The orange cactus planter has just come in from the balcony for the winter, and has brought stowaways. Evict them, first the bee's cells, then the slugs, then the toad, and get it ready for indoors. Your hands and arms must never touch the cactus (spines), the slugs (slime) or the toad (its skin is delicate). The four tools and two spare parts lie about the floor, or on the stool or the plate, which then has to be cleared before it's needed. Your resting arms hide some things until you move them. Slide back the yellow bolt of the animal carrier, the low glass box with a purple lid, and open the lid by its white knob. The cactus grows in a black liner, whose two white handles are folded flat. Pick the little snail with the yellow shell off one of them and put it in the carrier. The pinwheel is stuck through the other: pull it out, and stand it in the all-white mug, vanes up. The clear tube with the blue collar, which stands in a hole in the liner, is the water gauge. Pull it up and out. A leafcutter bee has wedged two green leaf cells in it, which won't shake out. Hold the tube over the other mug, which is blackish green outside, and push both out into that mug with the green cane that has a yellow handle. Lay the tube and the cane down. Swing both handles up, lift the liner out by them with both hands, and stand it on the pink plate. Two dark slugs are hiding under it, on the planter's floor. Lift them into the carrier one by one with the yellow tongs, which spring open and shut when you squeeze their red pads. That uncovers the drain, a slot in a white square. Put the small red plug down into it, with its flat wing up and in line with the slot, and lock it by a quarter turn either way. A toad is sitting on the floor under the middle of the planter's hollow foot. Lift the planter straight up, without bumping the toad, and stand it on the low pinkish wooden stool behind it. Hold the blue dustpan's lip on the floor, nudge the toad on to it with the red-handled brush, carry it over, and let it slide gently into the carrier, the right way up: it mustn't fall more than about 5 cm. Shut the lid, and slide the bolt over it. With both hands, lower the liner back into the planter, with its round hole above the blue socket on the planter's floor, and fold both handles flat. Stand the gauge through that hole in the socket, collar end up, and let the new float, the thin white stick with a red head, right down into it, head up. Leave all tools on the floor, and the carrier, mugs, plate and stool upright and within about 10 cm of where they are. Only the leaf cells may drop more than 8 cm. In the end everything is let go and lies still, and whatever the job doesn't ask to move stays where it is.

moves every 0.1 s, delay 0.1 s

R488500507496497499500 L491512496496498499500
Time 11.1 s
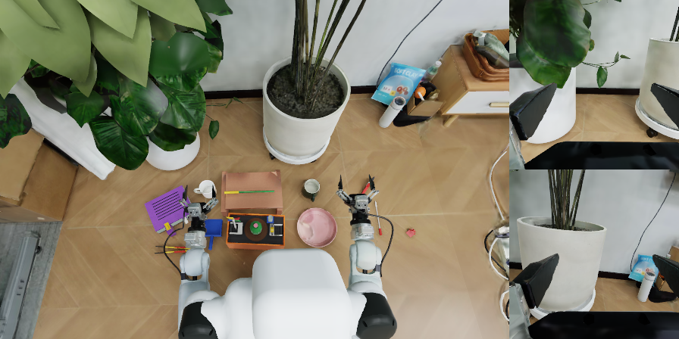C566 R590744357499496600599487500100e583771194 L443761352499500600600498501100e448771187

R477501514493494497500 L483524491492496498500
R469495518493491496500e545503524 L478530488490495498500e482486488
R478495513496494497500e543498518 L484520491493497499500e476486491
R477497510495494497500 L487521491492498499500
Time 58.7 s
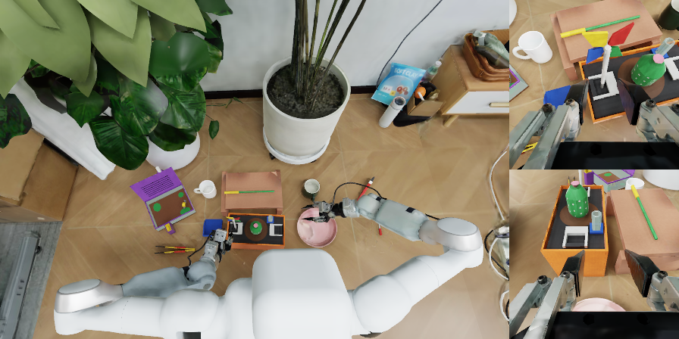C566 R545817335417556503504502600046e644711281 L467812314522571567595500469033e378710242

L504498501
L502499501
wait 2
L505511510500501500493
L508522519500501500493
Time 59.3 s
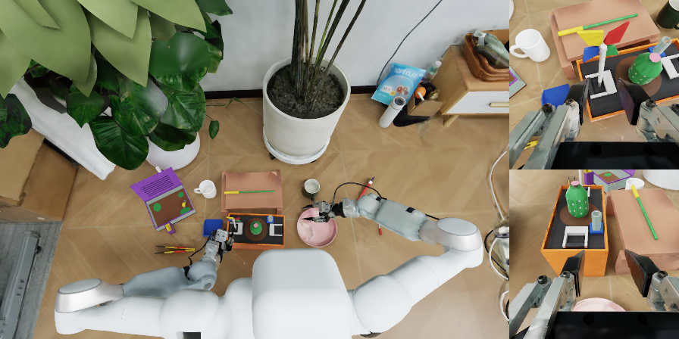C566 R545817335417556503504502600046e644711281 L469812315523571566595499468032e378713244

L505523521501500501494
L503522520
L505524520
L503520518
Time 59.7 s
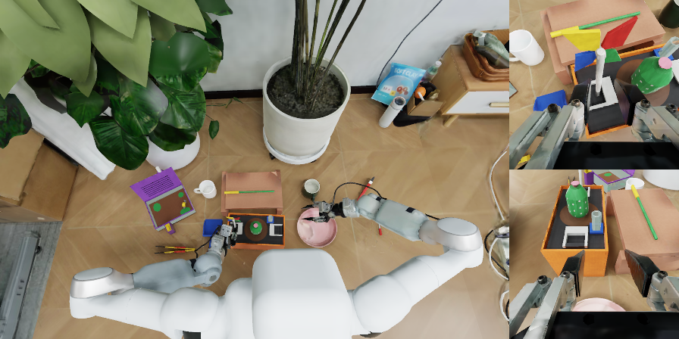C566 R545817335417556503504502600046e644711281 L472821323523571567595500468026e381720251

L502514513
L500507507
L500503503
L500501501500500500474
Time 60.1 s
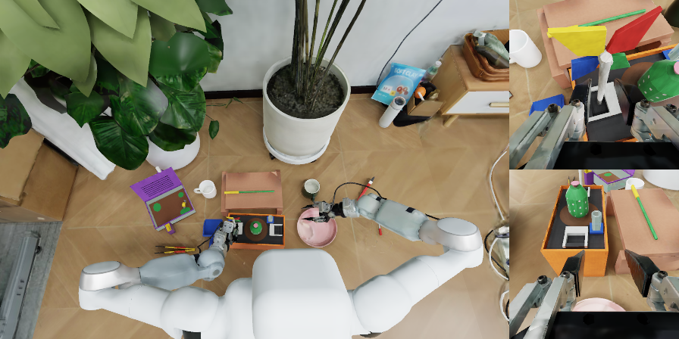C566 R545817335417556503504502600046e644711281 L472825326522571567595501468026e382724255

L500500501500500500474
L500500501500500500482
L500500501500500500493
L500501500500500500493
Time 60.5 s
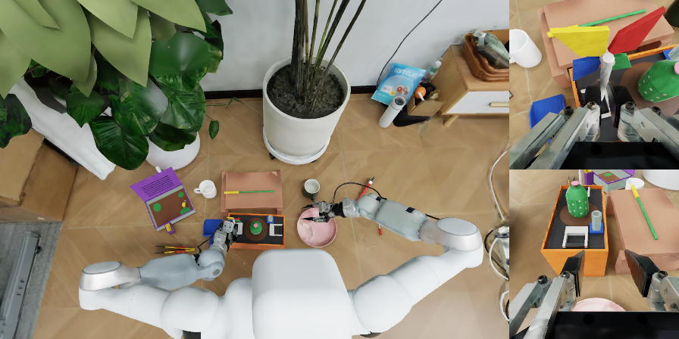C566 R545817335417556503504502600046e644711281 L473825326522571567595500468008e382723255

L500501500500500500493
L500490501
L499479501
L500461501
L500451501
L502466502e495488485
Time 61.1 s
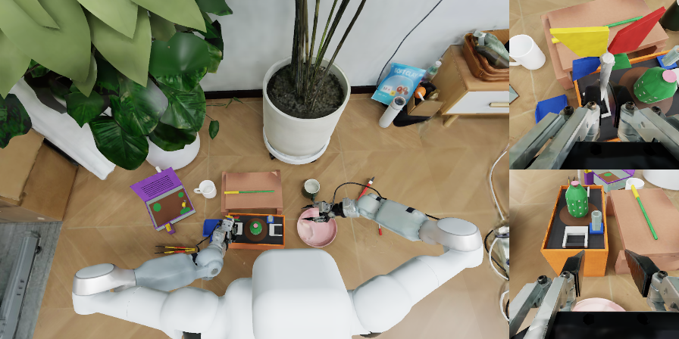C566 R545817335417556503504502600046e644711281 L472813325522572566595501468008e380719252

L503486502e498498492
hold
hold
hold
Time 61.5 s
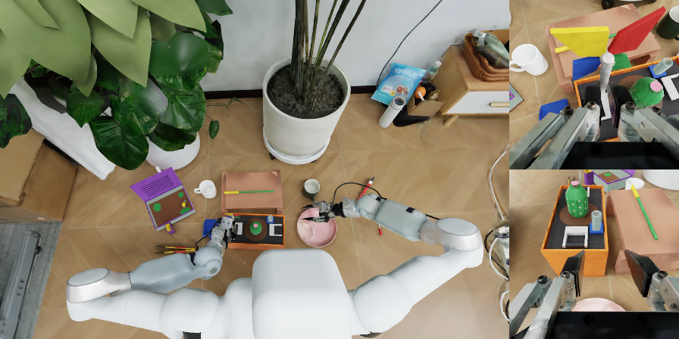C566 R545817335417556503504502600046e644711281 L473809326522571567595500468008e379717249

L495500514500503500493
L491500529500507500493
L484498539501506501493
L482498540501506501493
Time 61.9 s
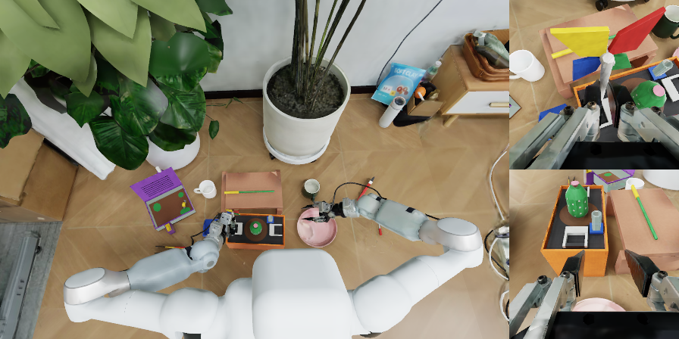C566 R545817335417556503504502600046e644711281 L471810333528572564592499460008e379715249

L484498539501507500493
L482499539502506501493
L480499538501506501493
L480500536501507501493
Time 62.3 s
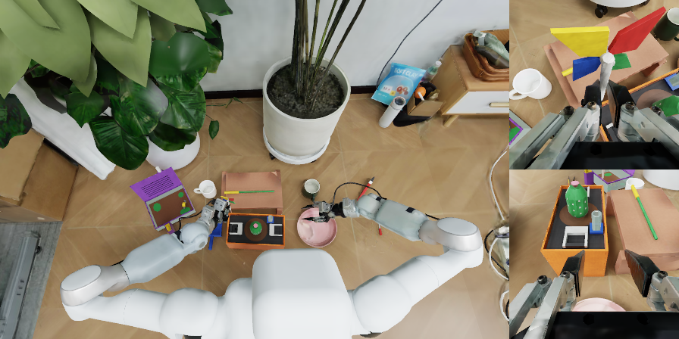C566 R545817335417556503504502600046e644711281 L466810346536572560587499450008e379713250

L478498537501507501493
L475501533501507501493
L471501532501507500493e501505504
L469503529501506500493e502506504
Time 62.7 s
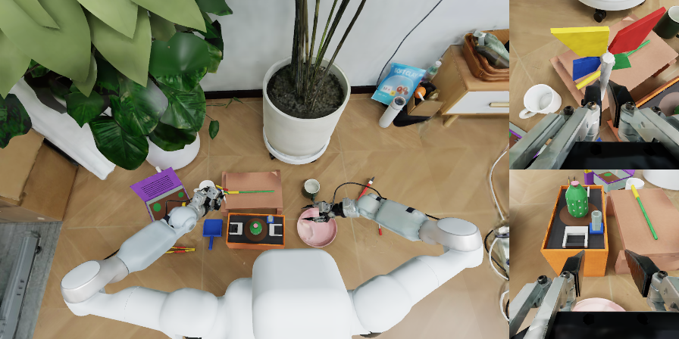C566 R545817335417556503504502600046e644711281 L458810358543571556580499440008e380714252

L468511518501506501493
L469518506500508501493
L470521500499507501493
L480514501500503500493
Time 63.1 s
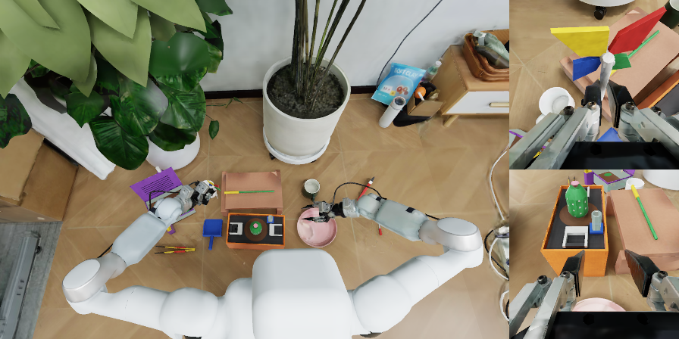C566 R545817335417556503504502600046e644711281 L446814362548571552573500432008e380715253

L489512496500502500493
L494513491499504500493
L492514490499504500493
L492511493
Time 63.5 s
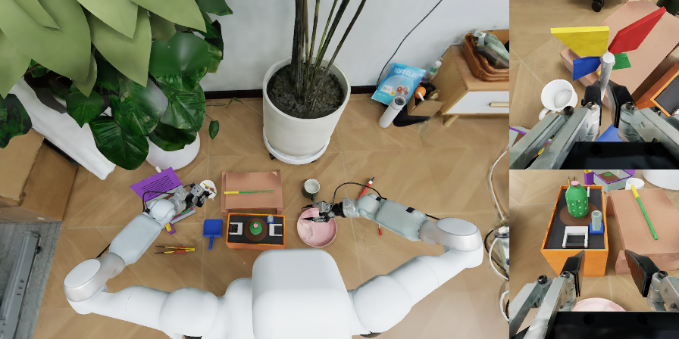C566 R545817335417556503504502600046e644711281 L443818360551571549570500428008e380715253

L494510493500502500493
L496508494
L495507495499502501493
L496507495
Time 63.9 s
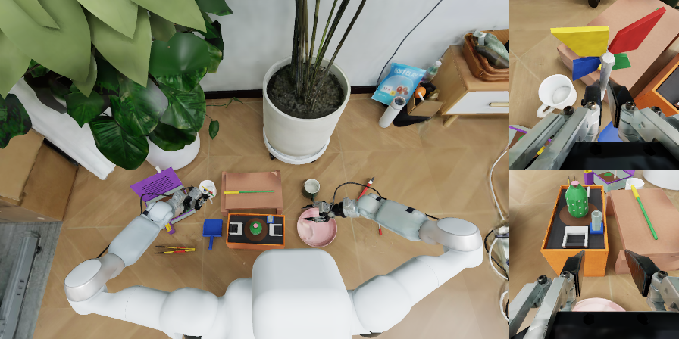C566 R545817335417556503504502600046e644711281 L441821357552571548568500426008e380716253

L495506496500501500493
L496506496
L497505497
L498502498
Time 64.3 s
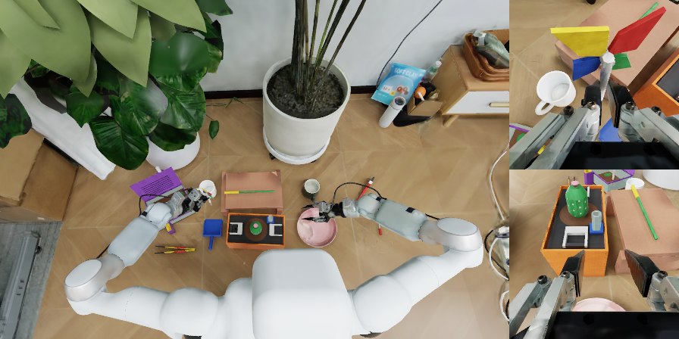C566 R545817335417556503504502600046e644711281 L440823356552571547567500426008e380716253

L499501499
hold
L496501514
L492502528
L488500539
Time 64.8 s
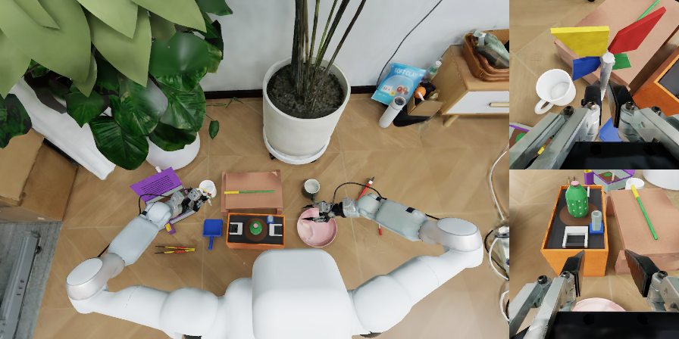C566 R545817335417556503504502600046e644711281 L439824360553571546566500425008e381717256

L490499529
L489500528
L490502532
L488501540
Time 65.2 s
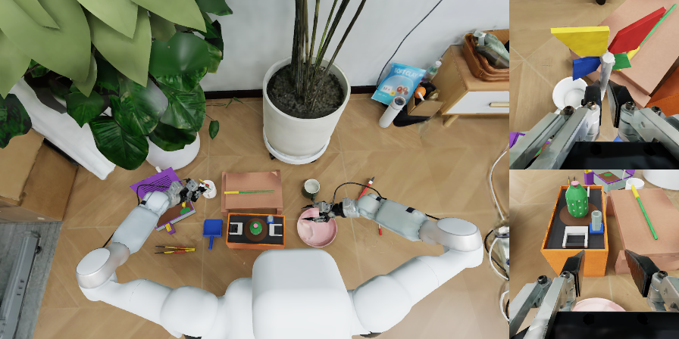C566 R545817335417556503504502600046e644711281 L436825372553571546566500425008e384721263

L490500528
L491512521e511516515
L493525519e516523519
L494532520
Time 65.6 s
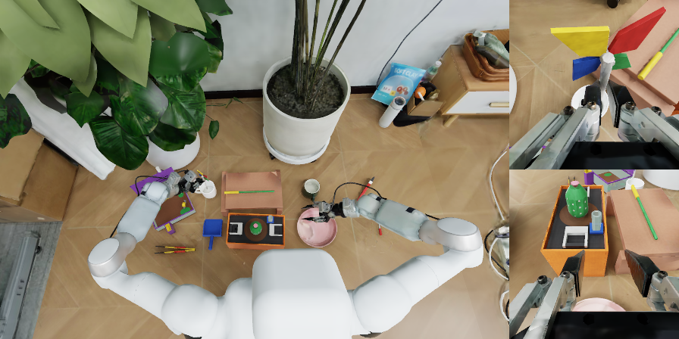C566 R545817335417556503504502600046e644711281 L433829382553571547566500425008e389727271

L493534512
L493536505
L496540499
L497528498
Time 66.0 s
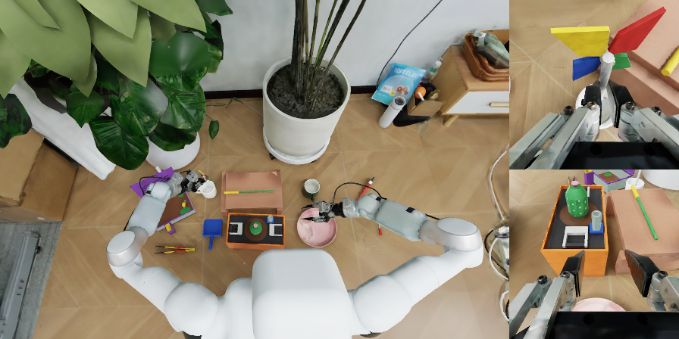C566 R545817335417556503504502600046e644711281 L432842385553571548567501425008e396735278

L497524499
L497525501
L499519499
L498508499
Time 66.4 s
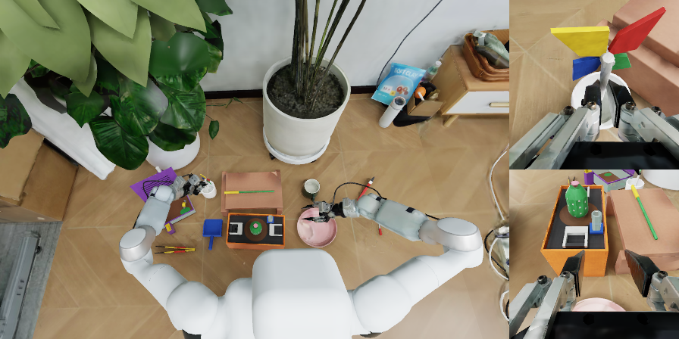C566 R545817335417556503504502600046e644711281 L433852385553571547567500425008e400740281

L497500501500500500533
L499500500500501500533
L499500501500501500528
L500499501500500500511
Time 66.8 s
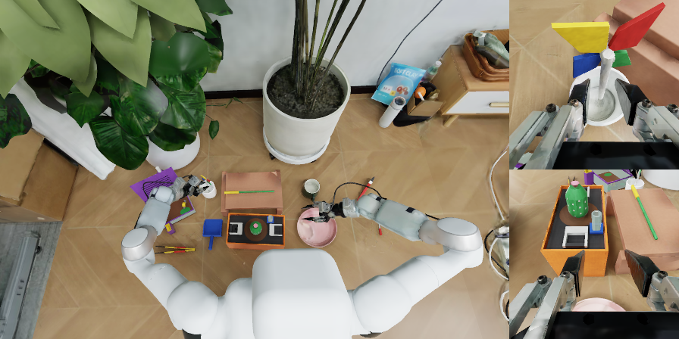C566 R545817335417556503504502600046e644711281 L431852384553571547566500425037e401741281

hold
hold
hold
hold
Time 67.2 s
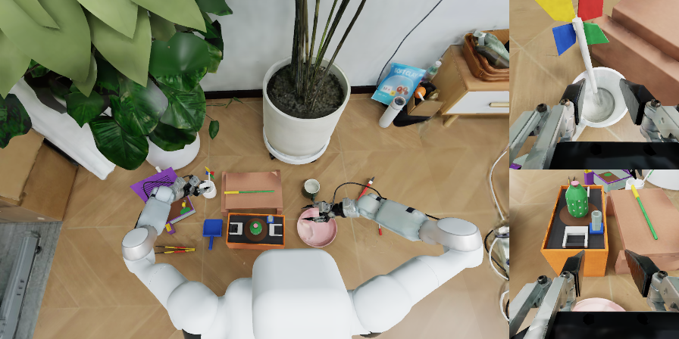C566 R545817335417556503504502600046e644711281 L432852385553571547566500425039e400740280

L493485495
L486471488
L485461489e472479474
L492459491e477481475
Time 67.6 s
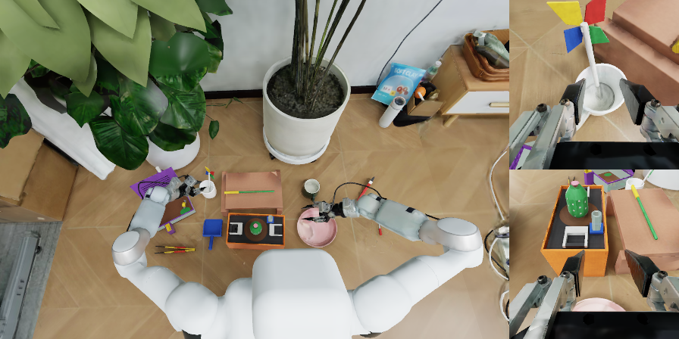C566 R545817335417556503504502600046e644711281 L425843381551572547567500426039e394735275

L500455495
L499456494
L501472498
L504489500
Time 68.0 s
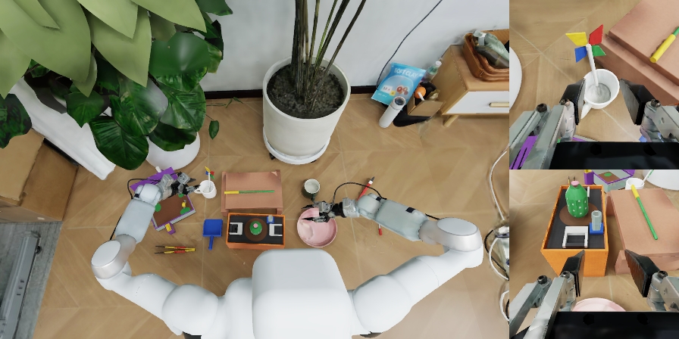C566 R545817335417556503504502600046e644711281 L424827379552571547567500426039e388728268

L504500499
L502501499
L502501499
L502501499
L502501499
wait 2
R485505500500500504500 L510502497500507501506
R471509500500500507500 L518503495499513503506
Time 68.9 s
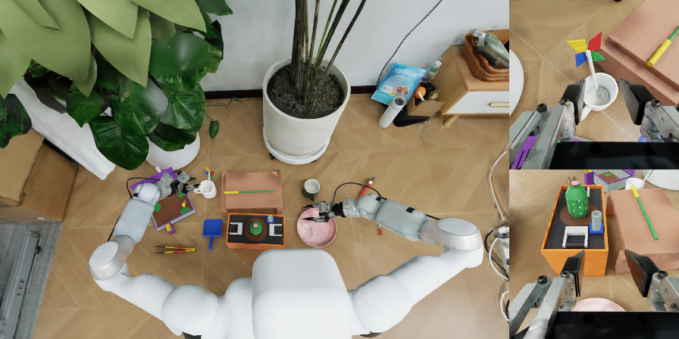C566 R544817336416554503504502600046e643712282 L426828378554572544564500423040e388727269

R476510498500500505500 L513501499500510503500
R477510499500500504500 L512499501500509502500
R472511501500500506500e490525506 L514502497499512503500
R475508499500500505500e492524502 L513500500500510502500
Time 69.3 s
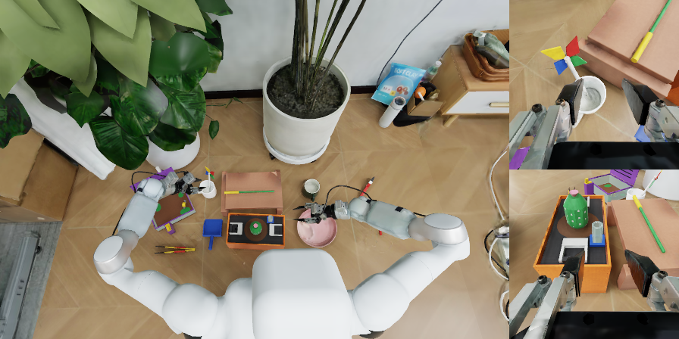C566 R532821335412547502504502600046e639719287 L433829376558574534549501413044e390728273

R477510499500501505500 L513500500500510503500
R471511501501500506500 L513502497499512504500
R475509499500499505500 L514500499500509502500
R491505500e497514496 L514500499500510502500
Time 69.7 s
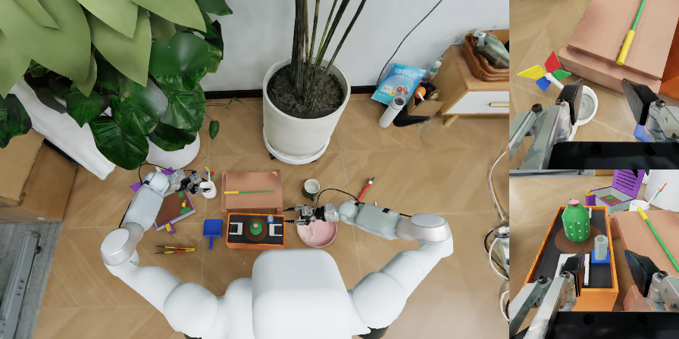C566 R522824334408540502503502600046e635727289 L440829375560576524536502407044e394728279

R501502502e503509490 L515503496499514504500
L513500501500510502500
L511499501500508502500
L508502498499509503500
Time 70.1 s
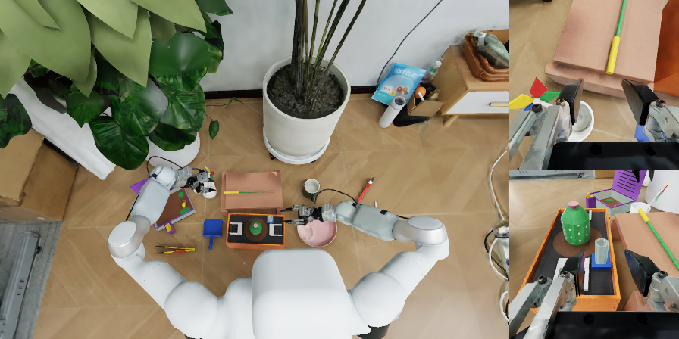C566 R522824335408540502503502600046e634730288 L444831373559579514521501402044e397729285

L514500499500510502500
Re503504493 L508499501500505501500
Re503505492 L502500501500504502500
L503501500500505502500
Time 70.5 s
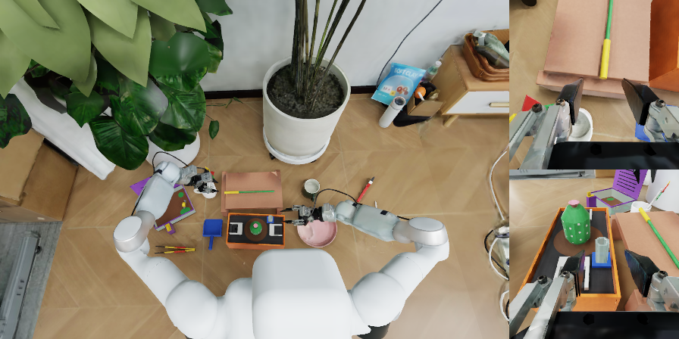C566 R522825335408540502503502600046e635731287 L448831373559581507511501401044e400729288

L508500500500505501500e507504506
L506500500500505501500
L506500501500504501500
Re502504494 L506500500500505501500
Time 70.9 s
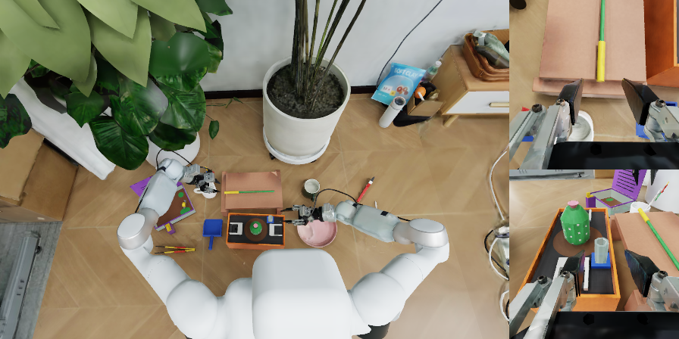C566 R522825335408540502503502600046e635732286 L451831372558582502503500400044e402730291

Re502505493 L504499501500503501500
L500499502
L498500502
L498499501
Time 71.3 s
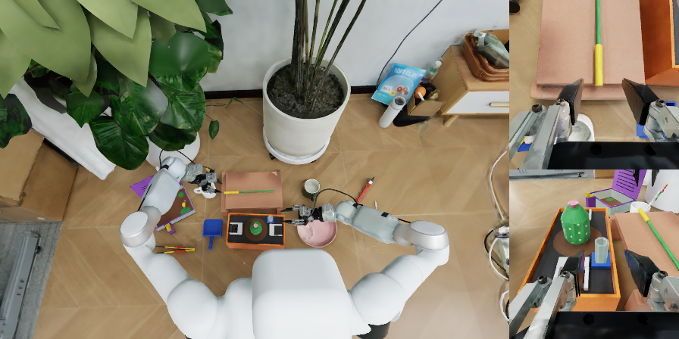C566 R522825335408540502503502600046e635733284 L453831372557582500500500400044e404730292

L498499501
L499499502
L498499502
L498499502
L498499502
L498499502
L498500502
L499500501
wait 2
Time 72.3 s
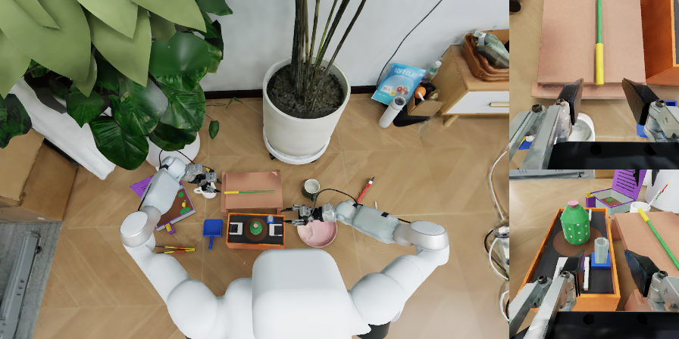C566 R522825335408540502503502600046e635733284 L452831372557582501501500400044e405731292

hold
L508513500500500500494
L515526500500500500494
L518531497
L515532496
L515532498
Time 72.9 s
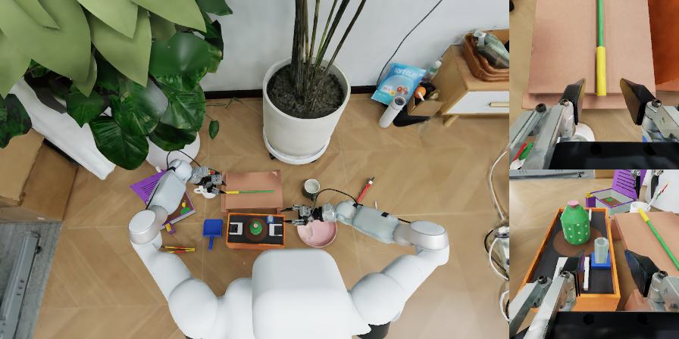C566 R522825335408540502503502600046e635733284 L459841373557582501501501400039e409735295

L512524497
L508516498
L505513501
L504510499
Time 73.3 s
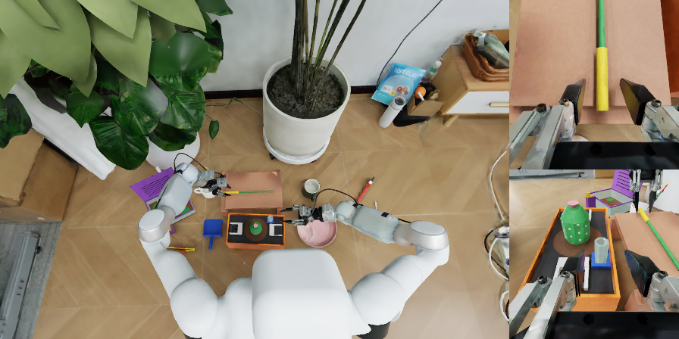C566 R522825335408540502503502600046e635733284 L463848373557582501501501400039e414739296

L502505498
L499501499500500500461
L499501500500500500461
L499501500500500500471
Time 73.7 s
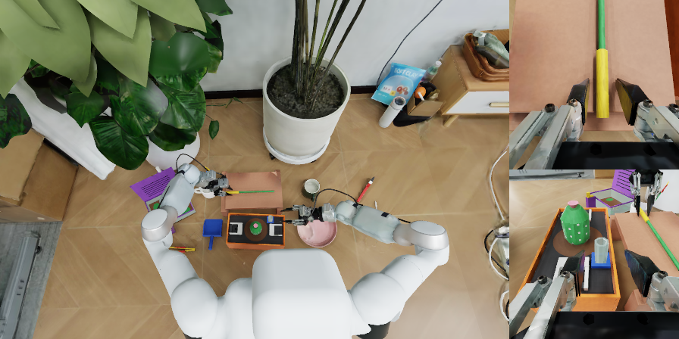C566 R522825335408540502503502600046e635733284 L464849373557582501500501400012e415740297

L498501500500499500489
L499501499500499500489
L499501499500500500489
L499485499
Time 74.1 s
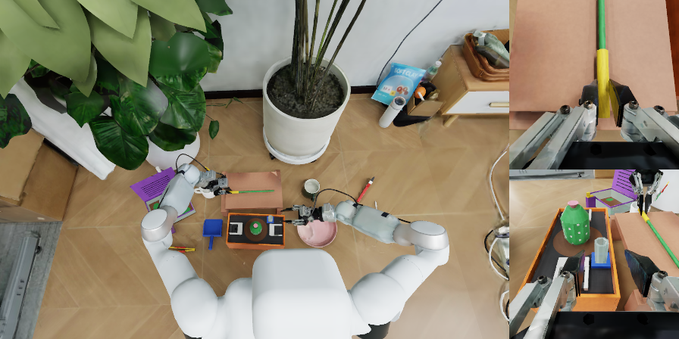C566 R522825335408540502503502600046e635733284 L464849373557582501501501400012e413738296

L499469499
L500457501
L503456501
L504473500e489494493
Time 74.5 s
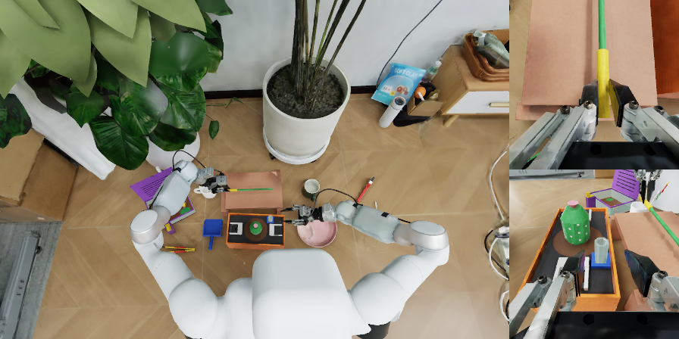C566 R522825335408540502503502600046e635733284 L463836372556583501501500400012e408734294

L503489500e496502495
L502499499
hold
hold
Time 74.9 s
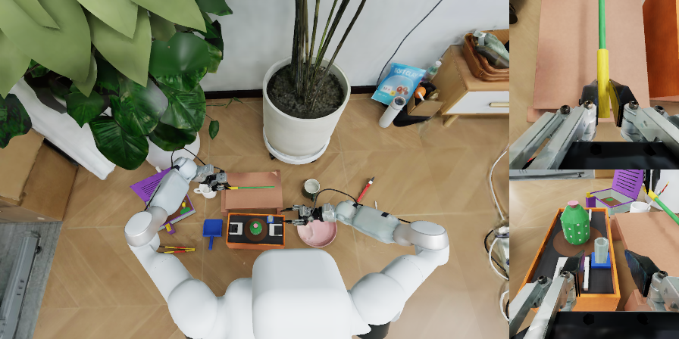C566 R522825335408540502503502600046e635734285 L464833373557582501500501400012e406733293

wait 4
R490510500
R479521501
R478519500
R481517500
